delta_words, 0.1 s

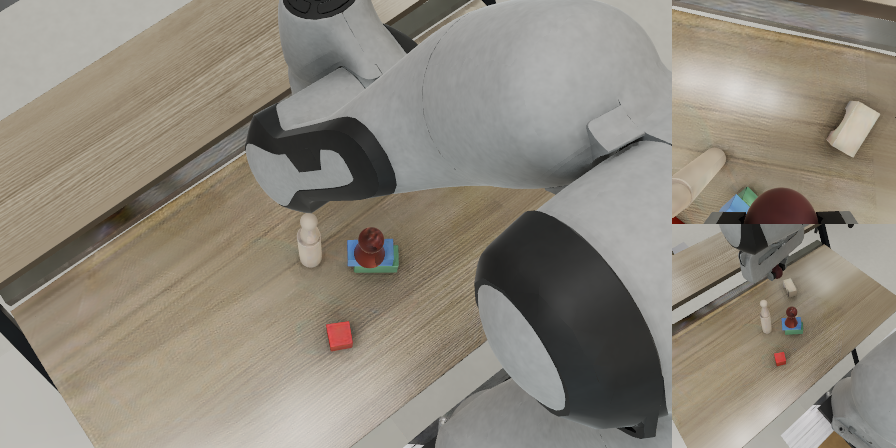R 7 896 406, 7 100 -7, 66 0 75, 31. Camera 1067, 0 95 33, 100 0 0

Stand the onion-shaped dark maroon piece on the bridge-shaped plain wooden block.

R right 21 down 32 away 39 cw 4 close 4
